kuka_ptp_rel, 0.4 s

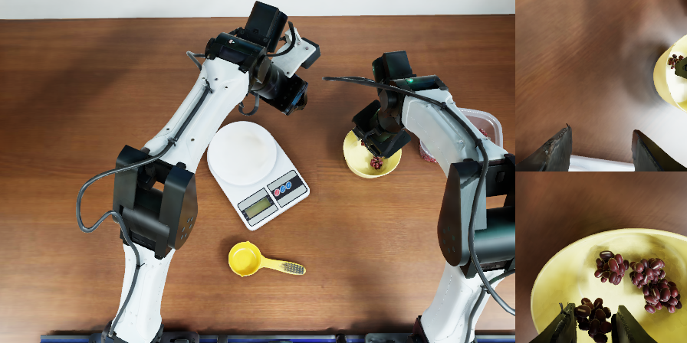R joints 7 117 84 -50 -5 59, 409 -180 51, 11 10 -99, -77 -62 -15, 20. L joints -25 130 119 -55 22 12, 464 -27 139, 18 -49 -85, -66 -70 26, 42. Camera 29 35 908, 34 1 -94, 0 -100 -1

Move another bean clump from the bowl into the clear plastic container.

R: PTP_REL {A1 0.00, A2 -4.10, A3 0.24, A4 -1.47, A5 0.16, A6 -0.08}
R: GRIP(19.1)
L: GRIP(42.1)
